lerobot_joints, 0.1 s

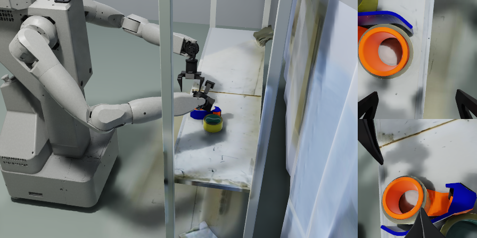R joints -48 -18 53 63 -23 -33 55, 703 79 106, 6 78 -62, 95 -23 -21, 0. L joints 44 44 -51 -89 -9 36 78, 616 179 109, 3 -35 -94, -100 -8 0, 89. Torso joints -625. Base. Camera 893 -1701 1372, -14 78 -61, 98 18 0
{"right_j1.pos": -48.5, "right_j2.pos": -18.4, "right_j3.pos": 53.1, "right_j4.pos": 63.0, "right_j5.pos": -23.1, "right_j6.pos": -32.5, "right_j7.pos": 54.8, "right_grip.pos": 0, "left_j1.pos": 43.8, "left_j2.pos": 44.1, "left_j3.pos": -50.7, "left_j4.pos": -89.0, "left_j5.pos": -8.5, "left_j6.pos": 35.5, "left_j7.pos": 77.7, "left_grip.pos": 99, "t1.pos": -625.0, "forward.pos": 0.0, "left.pos": 0.0, "turn_left.pos": 0.0}

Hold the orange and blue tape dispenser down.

{"right_j1.pos": -48.5, "right_j2.pos": -18.4, "right_j3.pos": 53.1, "right_j4.pos": 63.0, "right_j5.pos": -23.1, "right_j6.pos": -32.5, "right_j7.pos": 54.8, "right_grip.pos": 0, "left_j1.pos": 43.8, "left_j2.pos": 44.1, "left_j3.pos": -50.6, "left_j4.pos": -89.0, "left_j5.pos": -8.5, "left_j6.pos": 35.5, "left_j7.pos": 77.7, "left_grip.pos": 99, "t1.pos": -625.0, "forward.pos": 10.6, "left.pos": 0.0, "turn_left.pos": 0.0}
